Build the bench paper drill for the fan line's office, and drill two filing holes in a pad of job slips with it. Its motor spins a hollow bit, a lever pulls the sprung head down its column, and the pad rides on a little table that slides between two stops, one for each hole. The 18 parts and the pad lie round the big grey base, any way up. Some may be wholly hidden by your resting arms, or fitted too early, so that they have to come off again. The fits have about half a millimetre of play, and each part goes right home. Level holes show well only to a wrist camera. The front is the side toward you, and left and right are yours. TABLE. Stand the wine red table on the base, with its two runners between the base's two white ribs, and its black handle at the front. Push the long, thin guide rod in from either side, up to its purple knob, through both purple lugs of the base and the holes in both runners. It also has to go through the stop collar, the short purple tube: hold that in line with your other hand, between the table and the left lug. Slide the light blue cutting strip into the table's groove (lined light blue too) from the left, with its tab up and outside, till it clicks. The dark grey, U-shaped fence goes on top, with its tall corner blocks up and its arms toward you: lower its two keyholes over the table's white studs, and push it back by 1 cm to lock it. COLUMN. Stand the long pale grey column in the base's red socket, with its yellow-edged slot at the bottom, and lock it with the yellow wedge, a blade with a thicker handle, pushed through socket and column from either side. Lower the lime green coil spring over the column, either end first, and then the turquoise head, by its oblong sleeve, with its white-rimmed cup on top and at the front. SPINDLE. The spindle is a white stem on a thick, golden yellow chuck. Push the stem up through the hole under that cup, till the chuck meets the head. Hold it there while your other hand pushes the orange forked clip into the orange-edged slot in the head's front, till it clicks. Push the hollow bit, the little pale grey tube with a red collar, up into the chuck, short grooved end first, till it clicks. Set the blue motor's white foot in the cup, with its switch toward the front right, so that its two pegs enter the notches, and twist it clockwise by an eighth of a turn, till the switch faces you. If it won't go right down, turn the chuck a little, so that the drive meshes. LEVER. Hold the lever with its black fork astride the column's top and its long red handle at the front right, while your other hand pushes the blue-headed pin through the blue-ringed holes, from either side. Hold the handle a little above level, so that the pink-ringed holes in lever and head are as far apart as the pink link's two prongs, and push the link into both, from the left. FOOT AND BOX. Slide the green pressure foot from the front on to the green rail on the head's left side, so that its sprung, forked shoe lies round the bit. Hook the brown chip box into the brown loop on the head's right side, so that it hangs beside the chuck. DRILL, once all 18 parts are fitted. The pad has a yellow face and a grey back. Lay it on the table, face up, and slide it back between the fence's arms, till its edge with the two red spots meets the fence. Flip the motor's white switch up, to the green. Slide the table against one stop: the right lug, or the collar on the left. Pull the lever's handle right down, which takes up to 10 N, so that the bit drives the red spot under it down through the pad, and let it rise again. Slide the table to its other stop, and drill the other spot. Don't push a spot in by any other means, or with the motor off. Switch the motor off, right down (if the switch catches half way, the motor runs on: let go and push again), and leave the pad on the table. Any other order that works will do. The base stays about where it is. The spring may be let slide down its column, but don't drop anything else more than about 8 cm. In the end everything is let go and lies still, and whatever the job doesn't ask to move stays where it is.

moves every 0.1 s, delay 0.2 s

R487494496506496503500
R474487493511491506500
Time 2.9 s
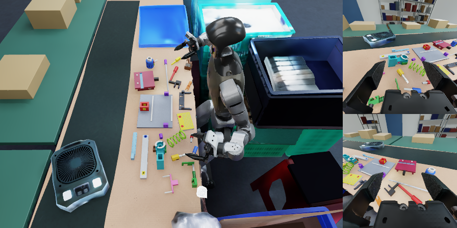C553 R507691499413528459459506591083e576694490 L514692360409527532531494595082e577699380

R479489494510493504500
R478494491510493504500
R473496487512492505500
R477495488511492505500
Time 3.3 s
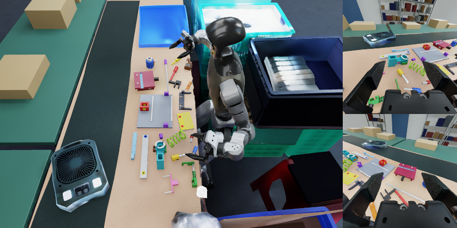C553 R500688496415528454451495587083e570694494 L514692360409527532531494595082e577699380

R478497487512493505500
R474496483514492507500
R469493477517489509500
R470494475518489508500
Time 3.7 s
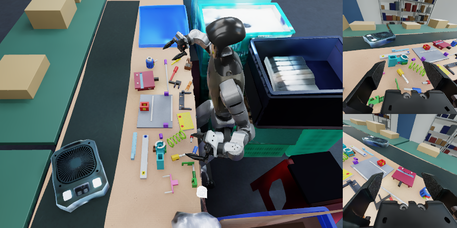C553 R490686490418528450443477579083e564694497 L514692360409527532531494595082e577699380

R474495475518489508492
R476495474518489509492
R478495474517489510492
R479494474517490510495
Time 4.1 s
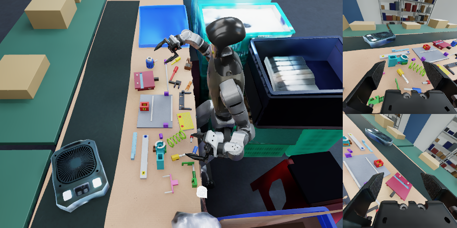C553 R481683481423531444437456564076e555692500 L514692360409527532531494595082e577699380

R482495474518490510494
R484495474518489511500
R486496475517489511495
R487496475517489511500
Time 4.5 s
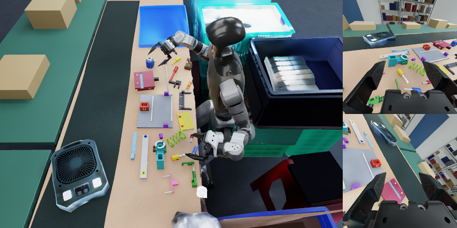C553 R474682472427534441436437544069e547690502 L514692360409527532531494595082e577699380

R489497476517489511495
R490497476518489511500
R492499478517489511495
R493499479517489512500
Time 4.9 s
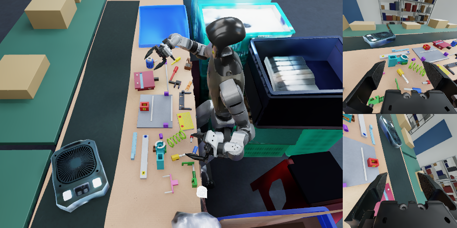C553 R470681463431537438440423521064e540688503 L514692360409527532531494595082e577699380

R494501480517489511495
R495501481518489511500
R496503483517488511495
R497504484517488511500
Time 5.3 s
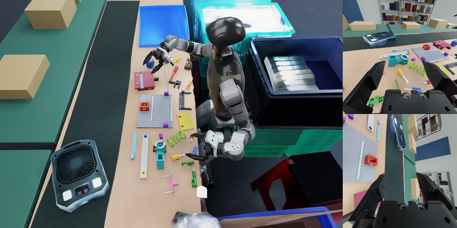C553 R469682455436542436448414496058e535685502 L514692360409527532531494595082e577699380

R498505486517488511495
R498506487517488511500
R499508490518488510495
R499508492518488509500
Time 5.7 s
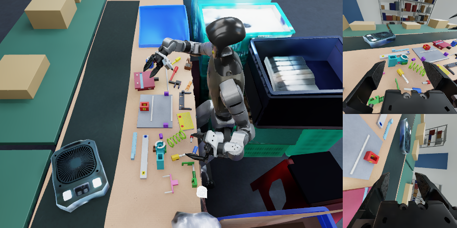C553 R469685450441548435461413471053e531683502 L514692360409527532531494595082e577699380

R500510495518488509495
R500511497517488508500
R501512501518488508495
R501512503518487507500
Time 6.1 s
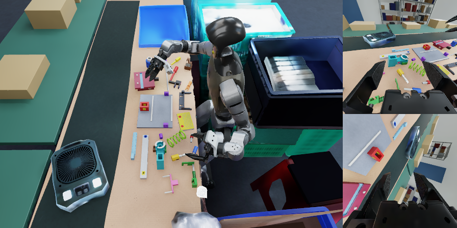C553 R470691447446557438475419448047e528680502 L514692360409527532531494595082e577699380

R501514507518487506495
R501514509518488506500
R501515514519489505494
R501515516519489504500
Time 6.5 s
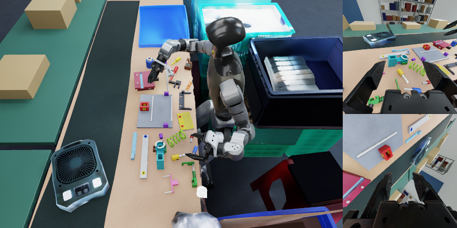C553 R471698449453567443489431428041e526677502 L514692360409527532531494595082e577699380

R501516522519489503495
R501516525519489502500
R502516530520490501500
R502515533520491500500
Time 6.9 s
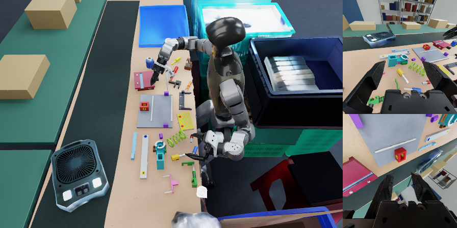C553 R473705456459579454501450413035e525674503 L514692360409527532531494595082e577699380

R503514537519492499500
R503513538519493499500
R501507529514496499500
R501506529513497499500
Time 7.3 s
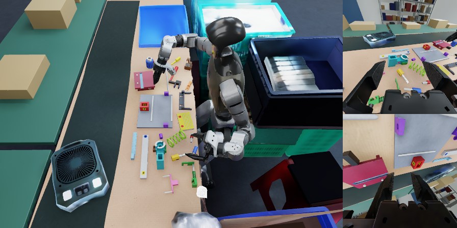C553 R476713468466589470510472405035e525671504 L514692360409527532531494595082e577699380

R502505531512498498500
R502505533513498498500
R500501522508499500500
R498500518506499500500
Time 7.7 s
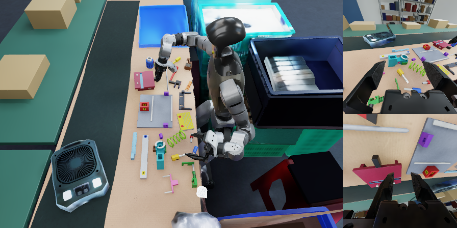C553 R478717478471594483513486402035e526670505 L514692360409527532531494595082e577699380

R498501517505500500500
R498501517505501500500
R497500513504501501500e501492502
R497499512504501501500e501491503
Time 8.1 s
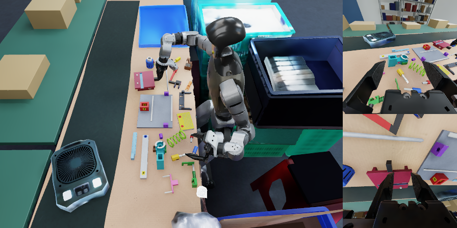C553 R480720484475596489514493401035e526669505 L514692360409527532531494595082e577699380

R496499510504500501500
R496498506
R495497507502500502500
R496496507502501502500
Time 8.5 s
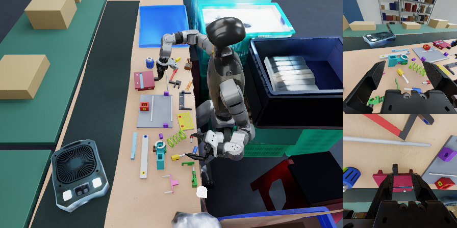C553 R481721487476597493515497401035e526668505 L514692360409527532531494595082e577699380

R496497508503501502500
R496497507
R495496505
R496495503e499493501
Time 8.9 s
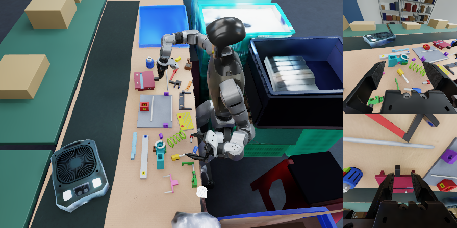C553 R481722489476597496515499401035e527668506 L514692360409527532531494595082e577699380

R495494503e499493501
R495494501
R494494499
R494494499
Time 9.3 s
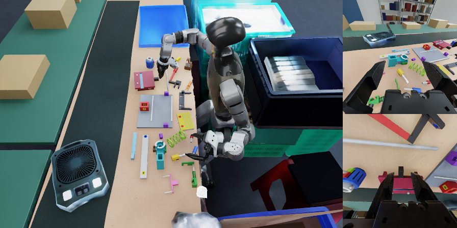C553 R481722490477597497514500401035e527667506 L514692360409527532531494595082e577699380

R494494499
R496496500
R498497500
hold
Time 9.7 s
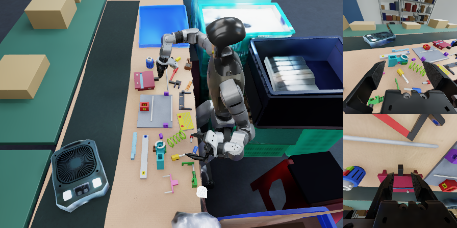C553 R480721490475597497515500401035e527667506 L514692360409527532531494595082e577699380

hold
hold
hold
hold
hold
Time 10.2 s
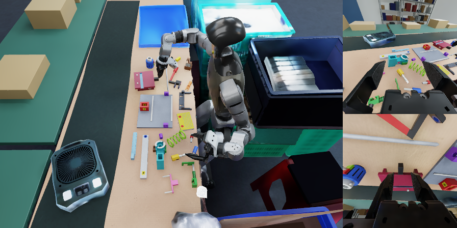C553 R480721490474597496514500401035e527667506 L514692360409527532531494595082e577699380

R496509502
R492518503500501501500
R491521506
R494520505
R496518503
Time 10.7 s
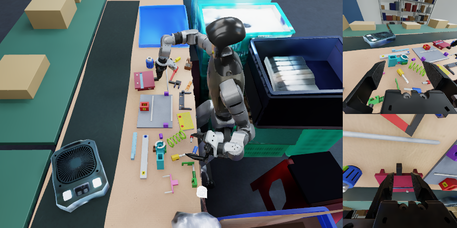C553 R478725490473596495513498401035e526668505 L514692360409527532531494595082e577699380

R497518503
R498512503
R500507503
R501503502
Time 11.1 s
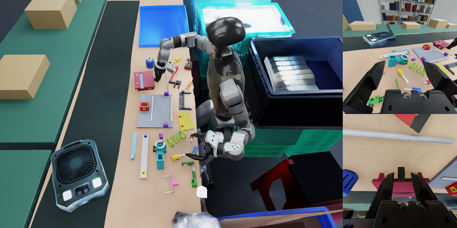C553 R476729490473596495513499401035e525671504 L514692360409527532531494595082e577699380

R501503501
R501503501501500499465
R501503501501500500465
R501502501501500500480
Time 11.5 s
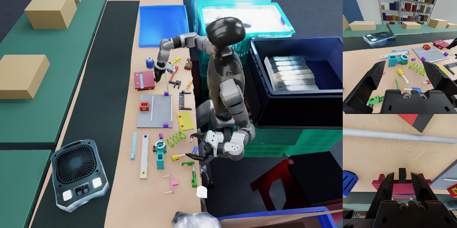C553 R476730490473596496513499401021e525671503 L514692360409527532531494595082e577699380

R500501500500499500486
R501501500500500499486
R501501500500500499486
R502494500
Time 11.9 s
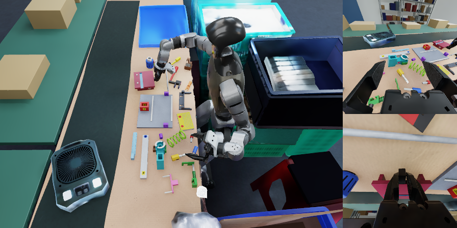C553 R476730490473596496513500401014e525671503 L514692360409527532531494595082e577699380

R503486499
R504480500
R501475498
R496480496498500503490
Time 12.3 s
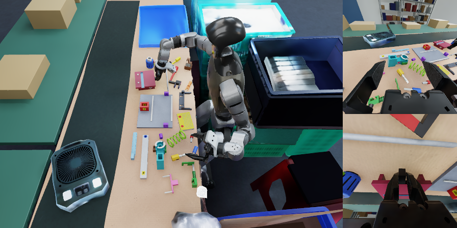C553 R479728492476597498513501401014e525670504 L514692360409527532531494595082e577699380

R495487496498500503490
R495492497499500503490
R495492497499500503490
R495492498
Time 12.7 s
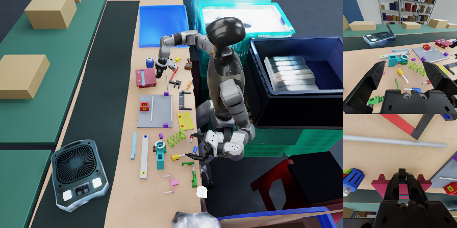C553 R479725491476597497514500401014e526668505 L514692360409527532531494595082e577699380

R495493499498501502490
R495495499
R497497499
R499499500
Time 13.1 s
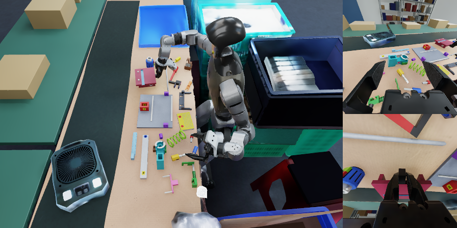C553 R478724491474597497513500401014e526668505 L514692360409527532531494595082e577699380

hold
hold
hold
R501497498 L498502506501501499500
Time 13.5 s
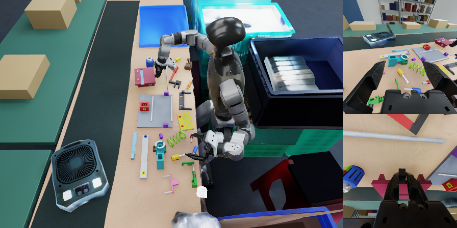C553 R478723491474596496513499401014e525668505 L514692360409527532531494595082e577700380

R502495496 L497504511503502499500
R503493493 L495505516503504498500
R504493491 L495505517504504498500e510495501
R504493491 L495505517503504498500e512493501
R504492491500500500490 L495503520504505499500
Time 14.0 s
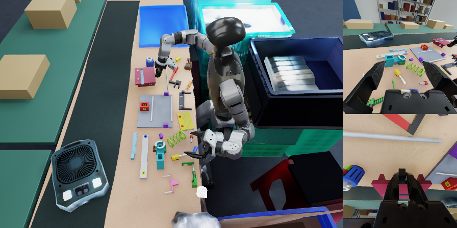C553 R478722490474596496512500401014e526667505 L513694363410528534533490594082e578700381

R503494493 L494501516503505501500
R503495492 L494503515503504500500
R504496492499500500490 L493504515504503500500e503498500
R505496491 L492504516503503499500e503498500
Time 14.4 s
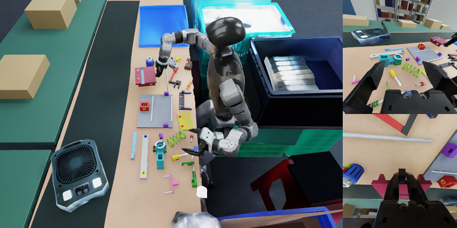C553 R479719487474596497512500401014e526667506 L511696369413528539537486592082e580698381

R505496491 L492503518504504499500
R507497490500501499490 L491503518503505500500
R507497491 L491504517503504499500
R506497491 L492505516503503499500
